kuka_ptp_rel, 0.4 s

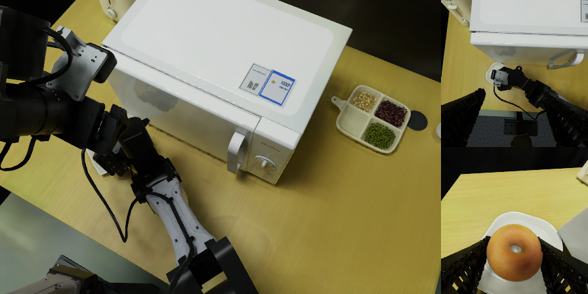R joints 59 148 114 2 -19 -11, 305 378 36, 15 84 -52, 98 -18 -1, 74. L joints 13 76 99 -83 6 11, 277 280 308, 49 1 -87, 1 -100 -1, 94. Camera 148 2 765, 34 17 -93, 46 -89 0

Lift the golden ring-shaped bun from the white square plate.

R: PTP_REL {A1 0.03, A2 -11.26, A3 -15.37, A4 4.41, A5 3.19, A6 2.10}
R: GRIP(72.7)
